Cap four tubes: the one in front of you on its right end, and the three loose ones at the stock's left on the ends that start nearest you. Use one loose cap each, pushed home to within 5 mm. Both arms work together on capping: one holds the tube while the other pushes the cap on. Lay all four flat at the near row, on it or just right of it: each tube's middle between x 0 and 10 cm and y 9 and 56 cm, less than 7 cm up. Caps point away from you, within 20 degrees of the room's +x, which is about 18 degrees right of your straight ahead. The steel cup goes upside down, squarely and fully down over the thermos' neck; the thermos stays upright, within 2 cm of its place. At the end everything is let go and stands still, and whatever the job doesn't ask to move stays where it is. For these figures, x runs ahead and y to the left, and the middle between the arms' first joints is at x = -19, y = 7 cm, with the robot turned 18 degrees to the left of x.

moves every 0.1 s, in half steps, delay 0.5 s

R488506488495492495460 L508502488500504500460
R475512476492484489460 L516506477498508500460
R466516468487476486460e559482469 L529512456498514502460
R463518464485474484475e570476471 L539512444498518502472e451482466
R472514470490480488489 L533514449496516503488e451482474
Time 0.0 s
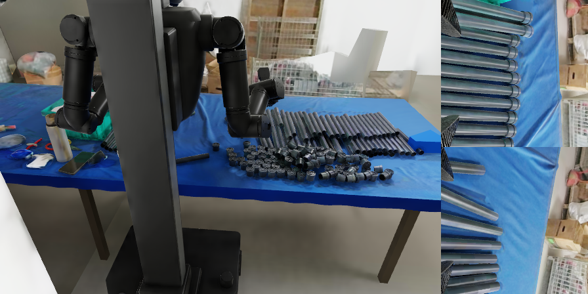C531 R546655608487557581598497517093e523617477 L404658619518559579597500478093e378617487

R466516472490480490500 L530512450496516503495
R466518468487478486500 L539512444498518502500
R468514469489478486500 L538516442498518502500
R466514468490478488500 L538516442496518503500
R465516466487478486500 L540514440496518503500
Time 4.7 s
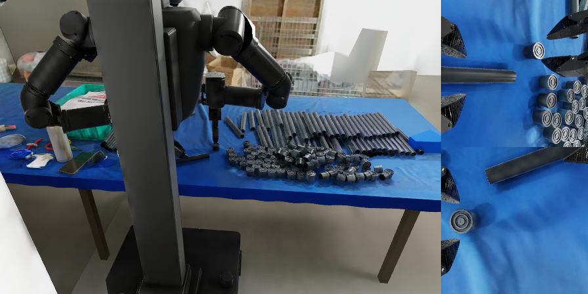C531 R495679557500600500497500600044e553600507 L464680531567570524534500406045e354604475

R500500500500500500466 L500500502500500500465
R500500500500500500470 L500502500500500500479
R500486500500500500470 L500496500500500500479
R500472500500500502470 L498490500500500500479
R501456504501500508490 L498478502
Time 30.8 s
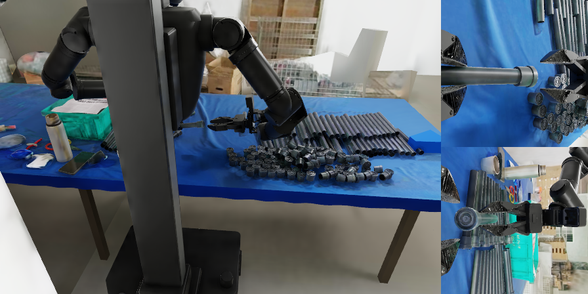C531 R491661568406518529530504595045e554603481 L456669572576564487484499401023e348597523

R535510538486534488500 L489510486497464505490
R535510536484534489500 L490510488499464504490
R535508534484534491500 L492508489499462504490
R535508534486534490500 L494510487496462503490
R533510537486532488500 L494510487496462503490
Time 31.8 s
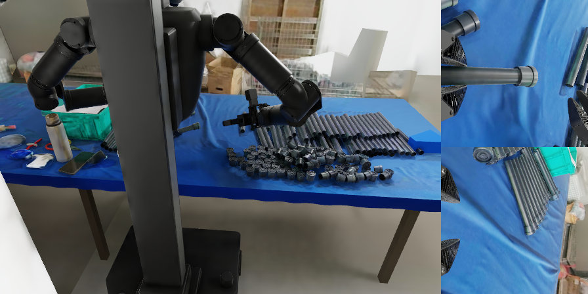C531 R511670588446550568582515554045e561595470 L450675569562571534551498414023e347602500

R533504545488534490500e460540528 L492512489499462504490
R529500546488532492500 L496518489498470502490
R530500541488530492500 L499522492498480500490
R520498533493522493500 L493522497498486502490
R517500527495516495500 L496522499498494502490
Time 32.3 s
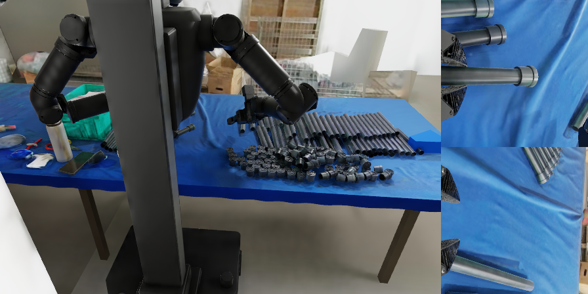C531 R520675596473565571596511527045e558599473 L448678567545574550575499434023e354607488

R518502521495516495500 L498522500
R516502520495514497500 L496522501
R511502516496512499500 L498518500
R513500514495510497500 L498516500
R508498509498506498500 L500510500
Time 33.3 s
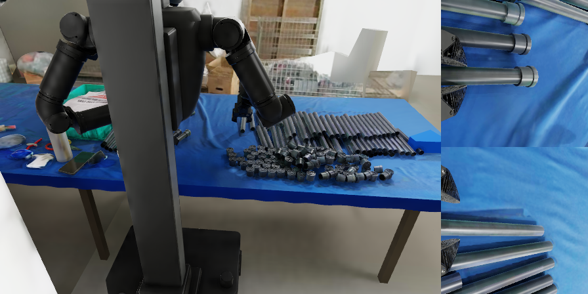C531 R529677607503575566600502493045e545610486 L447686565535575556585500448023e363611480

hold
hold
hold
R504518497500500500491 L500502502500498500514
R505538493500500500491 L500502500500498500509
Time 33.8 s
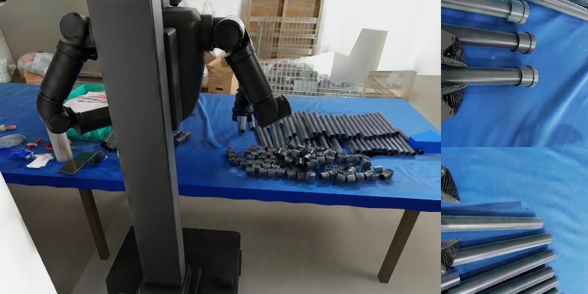C531 R530678608507577564599500488045e543611488 L447688565535575556585500447023e363611480

R500552488498500500493 L500498500500498500507
R498556488 L500498498
R495536493498498500463 L502490498
R495516495498498500464 L500480498
R498500500500500500474 L502464500500502500500
R500500500500500500478 L502454500500504500500
R500482500500500500478 L509454504500512500500
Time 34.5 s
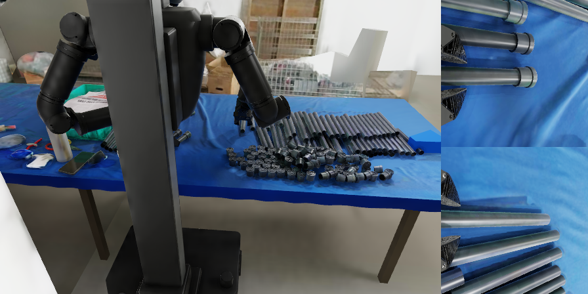C531 R531687608508576564599500488031e542611488 L447688565534575556586500448031e363611480

R498462500500500500478 L516460507502520500500
R496448499502492502490 L521464513502528500512
R490444492502486502490 L524470510500534500512
R482462477502476500490 L525470514502534502509
R468476471502466500490 L525472512502534502500
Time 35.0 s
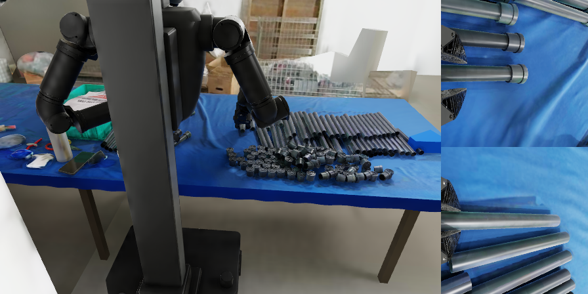C531 R530686607507577563599500489023e543610487 L449679565538576553582499443031e361611483

R465490462500460498490 L526472509500534500500
R462492460500460498490 L523472512502534502500
R462492460500460498490e540466487 L525472512502534502500
R460492460500460500490e537466489 L524476510500534502500
R461492462500460500490 L521476513502532502500
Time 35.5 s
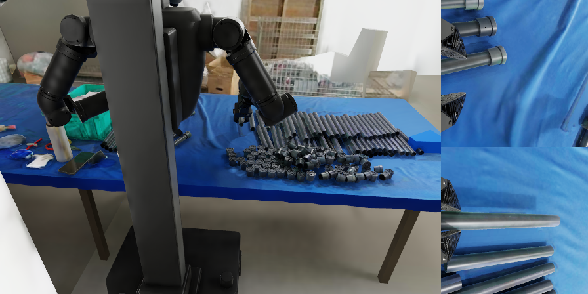C531 R525677603493576564600501509023e551606485 L455672567552576540561499421042e356609498

R464494460500460500490 L521476513502532502500
R462492460500460500490 L522478510500534502500
R463490462500460498490 L523476512502534502500
R461490462500460498490 L521480514503532504500
R461490464500460500490 L523484512501532504500
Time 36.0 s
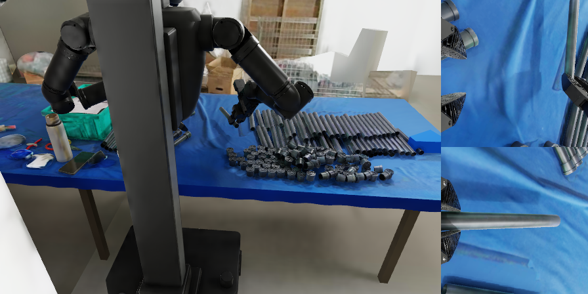C531 R515674593471576558590500544023e562596483 L462665568562575522534499406042e354604516

R463490462500458500490 L527492515500532502500
R465490462500460500490 L531498515502534500500
R465492464500460500490 L529506513500532502500
R466492468500464500490 L525510512500526502500
R480494479500478500490 L518506511500516502500
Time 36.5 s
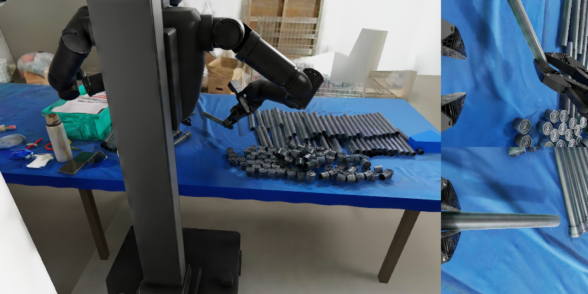C531 R506673584454577545570500571023e569589484 L468660570565576504507499400042e355599531

R483496483500482500490 L509506504500510502500
R483496483500480500490 L509502503500508500500
R483494485500482500490 L505504503
R488496488502486500490 L505502503500504500500
R490496490502488500490 L504502501
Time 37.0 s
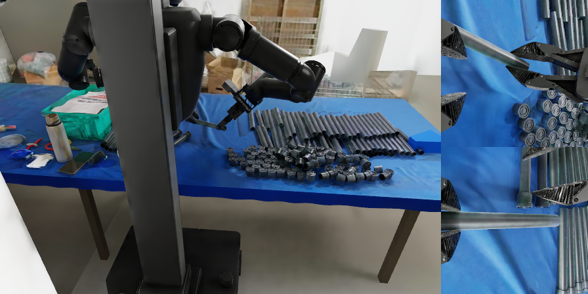C531 R498670575442577528544501590023e571585488 L474660573563577488482499402042e361594542

R492498489500490500490
R490496492500490500490
R490496490500488500490
R488496492500490500490
R493498495
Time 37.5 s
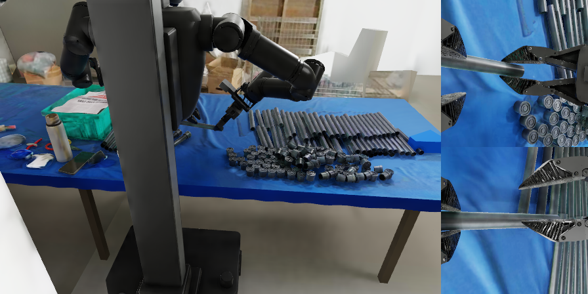C531 R494670572439577520531500595023e572585490 L476660573563577485477500403042e363593544

R496498499
hold
hold
hold
hold
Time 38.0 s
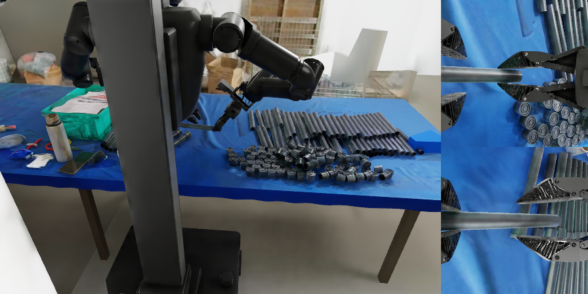C531 R492669570438577515524500597023e571585491 L476660573563577485477500403042e364594544

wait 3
L506518499
L514538499
L509550496
L503552495
L500532498500500500460
L500512498498500500460
L500502502500500500468
L500500502500500500479
R500500500500500500522 L500500502500500500478
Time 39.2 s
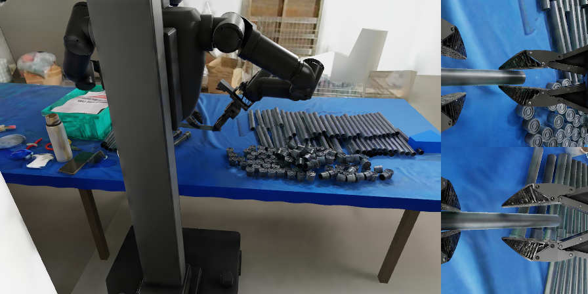C531 R492669570438577515523500597023e571585491 L478669574563576485477500403042e366596543

R500498500500500500522 L500500502500500500478
R513494496500498500519 L485500505
R527490493500498500508 L471498507
R541492489501494496500 L447496508499498494490
R544496484503488491500 L433492502498498488490
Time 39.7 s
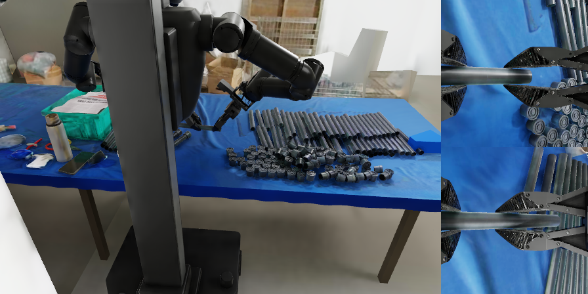C531 R492669570438577515523500597030e572584491 L478670573563576485477499403023e365596542

R531500490503492491500 L447500501497498494490
R520506486504484489500 L450498495496500489490
R516508479507472484500 L447488485496500476490
R518510478507468481500 L433502492495496483490
R516510479509466480500 L450502493494498489490
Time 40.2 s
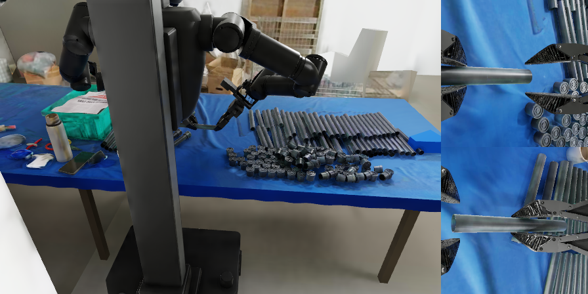C531 R498667567439578512517498599044e574580490 L467670574566574484477500403023e358595539

R513510479509466482500 L477498496497500494490
R514512477507466481500 L490500502
R514512477509466480500
R510510478509466482500
R512510477507466482500
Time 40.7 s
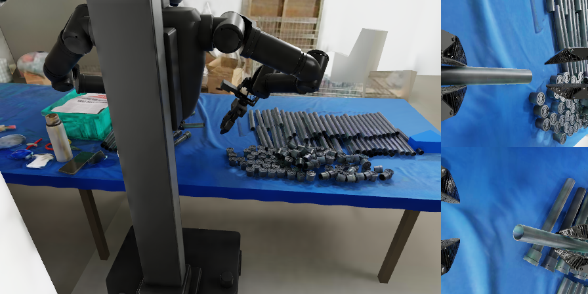C531 R502668563448585504493491599044e575578491 L457668572575563482477500403023e349592532

R514510479509468480500
R513510479509468480500
R512510475507466482500
R513510479509466482500
R512510477509466482500
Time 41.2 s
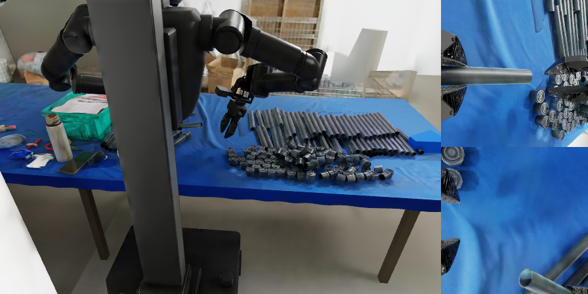C531 R505671556463593496460488591044e575578494 L456668572575563482477500403023e348592531

R510510476507466482500
R511510480507470482500
R506506487504480489500
R504506489503484491500
R509506492504484491500
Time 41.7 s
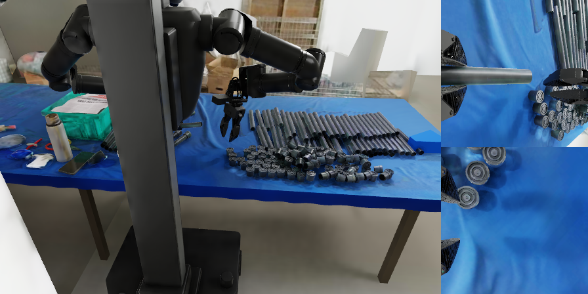C531 R509674550483599495430492571044e575578495 L456668572575563482477500403023e348592531

R506506487504482491500
R506504489504486491500
R506504491503488493500
R506504491503486493500
R505504495503492493500
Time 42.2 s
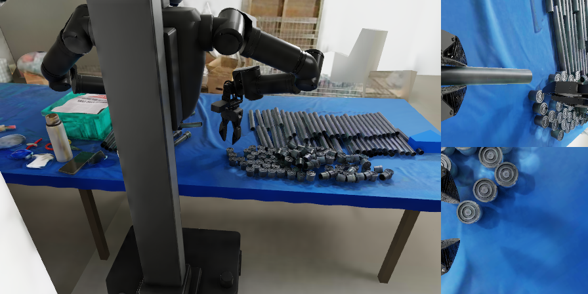C531 R511676547493600497418496558044e574579496 L456668572575563482477500403023e348592531

hold
hold
hold
hold
R502520498
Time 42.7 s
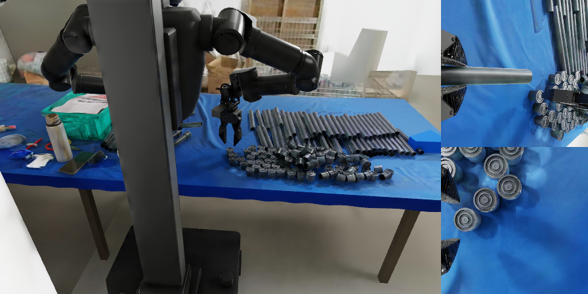C531 R512676545500600500412500548044e574579496 L456668572575563482477500403023e348592531

R502540498
R501552494
R499552496
R499532496498500500460
R499510496498500500460
R500502500500500502466
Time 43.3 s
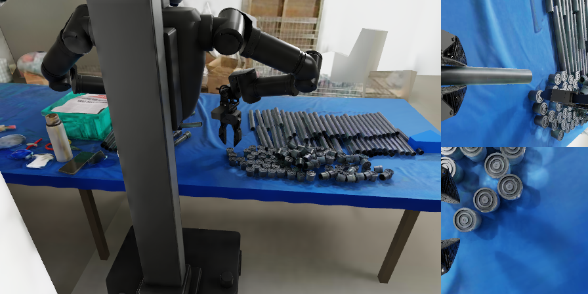C531 R512681545501600501412500548044e573581496 L456668572575563482477500403023e348592531

R500502500500500502469
R500488500500500500469
R500476500500500500469
R497460505499504504490
R496450511497508509490
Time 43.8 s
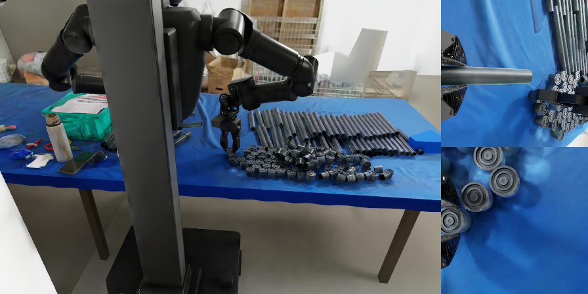C531 R512686545500600500412500548032e572583496 L456668572575563482477500403023e348592531

R493456519493514518490
R490468524490520524490
R493476530491522526490
R491480528491524528490
R493482528489524528490
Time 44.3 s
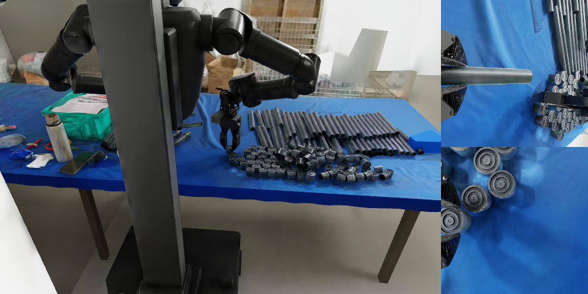C531 R510679544495600497414497551032e574580496 L456668572575563482477500403023e348592531

R492482526487524527490
R491482528489526526490
R489480526489524528490
R490482522487524529490
R490484524487526529490
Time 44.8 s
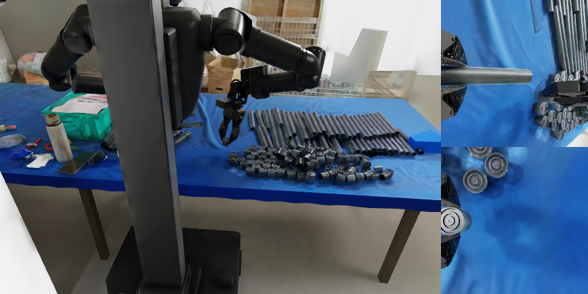C531 R506673549468594489428484568032e575576496 L456668572575563482477500403023e348592531

R488484525487524529490
R488484525487524529490
R486484525489526528490
R488484523487524529490
R487484521487524529490
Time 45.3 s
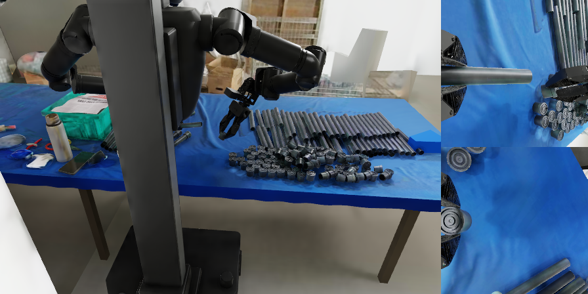C531 R503668554444582488448477582032e575577496 L456668572575563482477500403023e348592531

R488486523487524529490
R487488517487524529490
R486492515487524529490
R484496511487524529490
R483500509485524529490
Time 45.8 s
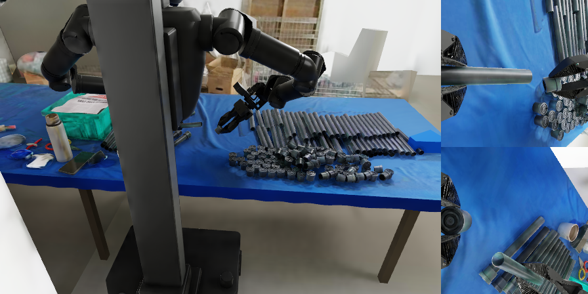C531 R498663559422563494473477594032e573581496 L456668572575563482477500403023e348592531

R483502507487524529490
R487502504488522525490e474536478
R490502502491516518490
R492500503491514518490
R491498506491516520490
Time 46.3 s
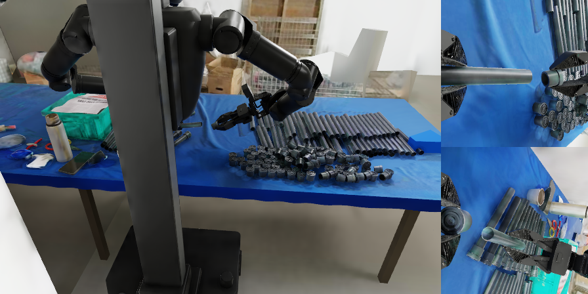C531 R494660563408539505499485599032e568588494 L456668572575563482477500403023e348592531

R491500504493514516490
R494502503494510511490
R497498507496510511490
R499500504497506507490
hold
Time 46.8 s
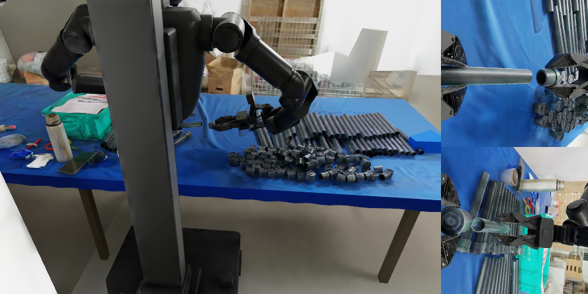C531 R490660564404521518517496598032e563596491 L456668572575563482477500403023e348592531

hold
hold
hold
hold
hold
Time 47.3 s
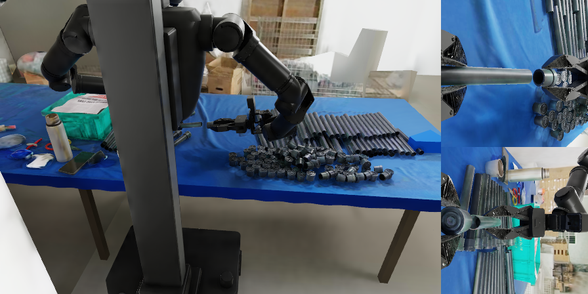C531 R489661564404516522522500598032e560598489 L456668572575563482477500403023e348592531

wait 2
R486496502
R474494505500500498490
R476494500
R482498499
R484504501
R486504501
R486502501
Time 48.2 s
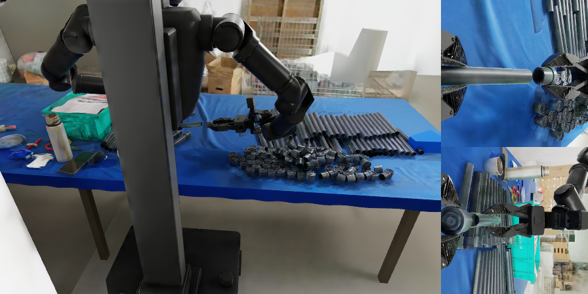C531 R487660565404516523523500597032e560598490 L456668572575563482477500403023e348592531

R488502500
R488502500
R488502502
R488502502
R488502502
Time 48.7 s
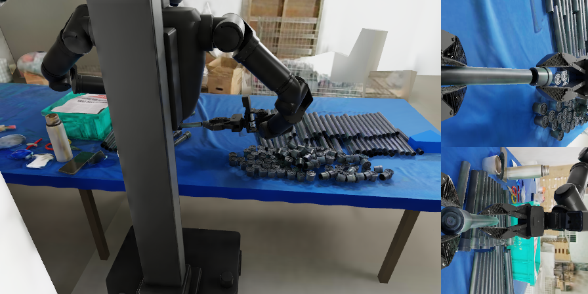C531 R483660566404517523523500597032e560598490 L456668572575563482477500403023e348592531

R492502499
hold
hold
hold
R488502502
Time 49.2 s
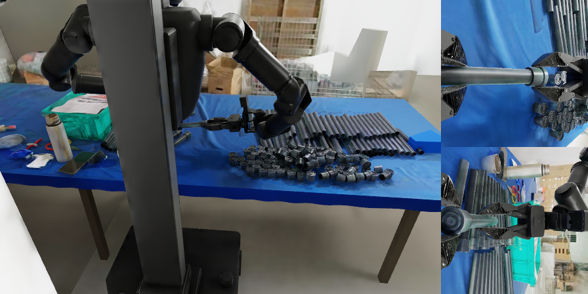C531 R481660566404516522523500597032e559599490 L456668572575563482477500403023e348592531

R479504506
R474504505
R474504505
R478504504
R480502504
R488500500
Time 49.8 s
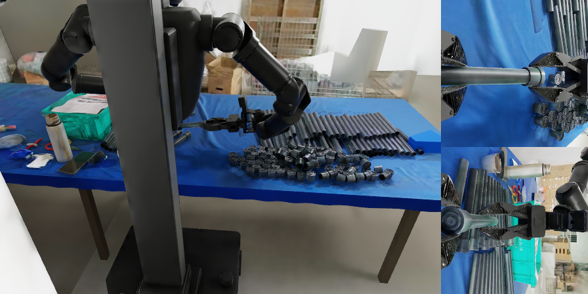C531 R478661567404517522523500597032e558600491 L456668572575563482477500403023e347592531

R488500500 L504498497
R493498497500500500514 L506498497
R501496496500500500514 L506496497
R517492493500500502512 L508496497
R535494490500500500505
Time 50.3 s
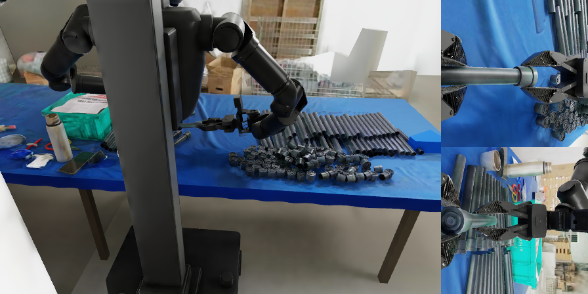C531 R475662568404517523523500597032e557601491 L455669573575564482477499403023e347592531

R555496490500502498500
R570492491498504498500
R550496495
R545502512495512495500 L499504496500490500490
R551506525491522494500 L501506494498482502490
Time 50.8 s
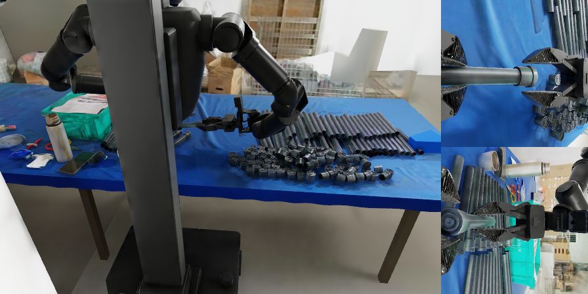C531 R478661567404517523523500597045e559600491 L456668572575563482477500403023e347592531

R560512540488528490500 L500510488497474505490
R553514545486532488500 L502508489499466504490
R530506529491520494500 L500504488498480502490
R529506525491518494500e511486484 L501506484498480502490
R542514543486528490500e513482483 L501508494499466506490
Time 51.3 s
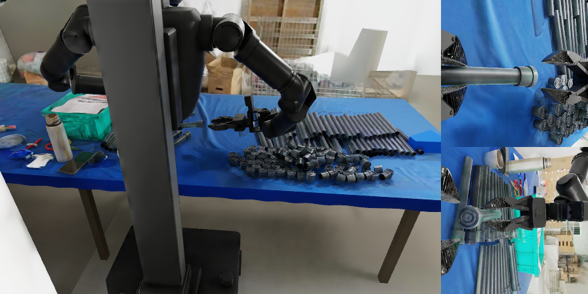C531 R492660569407521531532503595045e564595488 L456669571576564487484499401023e346592529

R532504531493520493500 L501506486499478504490
R530504529493520493500 L503504485498478502490
R542514541486530490500 L499508494499466504490
R530504529491518494500 L503506485498480502490
R528504530493518493500 L508504486498480500490
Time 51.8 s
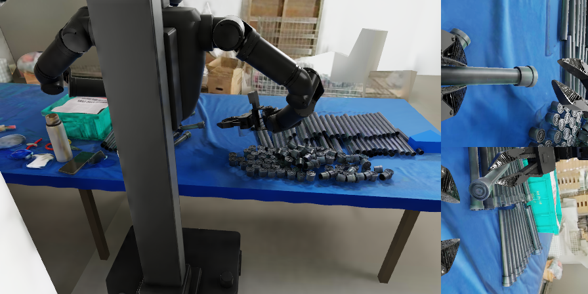C531 R503664580420534550556510582045e569589484 L457672569574567507512497401023e343593522

R545514545486528490500 L501508496499466504490
R530502533493518493500 L504504487498478502490
R529498535495520493500 L507502484498478502490
R543512545488530490500 L501508494499466504490
R528502533493518493500 L508504486498478500490
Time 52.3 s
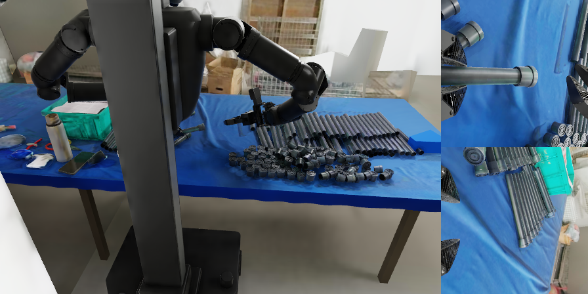C531 R511668587433543560571513570045e571585484 L457674568569569522532498405023e344596516

R529498537493518493500 L506506487498478502490
R545510545486530490500 L501508494499466504490
R527498538493520493500 L508506486498478500490
R523498538495518493500e488518510 L506506487498478502490
R543510545488528490500e481526518 L499508494499466506490
